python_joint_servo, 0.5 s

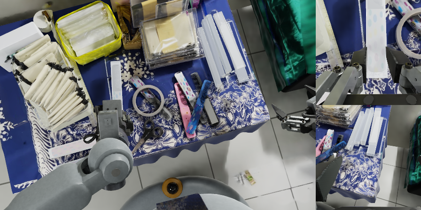R joints -121 70 71 135 26 -30 -33, 290 -333 190, 76 23 -61, 27 -96 -2, 98. L joints 35 -44 41 -124 -91 25 -72, 374 100 60, 52 -9 -85, -17 -99 0, 27. Camera 157 37 1153, 19 -5 -98, -24 -97 0
right.servo_j([-2.105, 1.230, 1.241, 2.358, 0.448, -0.517, -0.577])
right.gripper.move(0.098)
left.servo_j([0.603, -0.773, 0.710, -2.159, -1.585, 0.434, -1.256])
left.gripper.move(0.027)

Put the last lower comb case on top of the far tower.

left.servo_j([0.492, -0.388, 0.840, -2.222, -1.310, 0.530, -0.607])
left.gripper.move(0.000)
